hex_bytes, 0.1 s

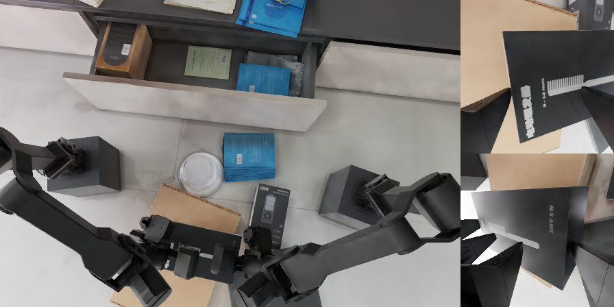R 10 770 -85, -55 83 6, 81 55 -20, 52. L -124 779 -63, 40 92 3, 89 -38 -25, 79. Camera 970, 1 97 23, 100 -1 0

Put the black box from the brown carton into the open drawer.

7F87EC7E880080080069C7FE80F7ED8008008001A7
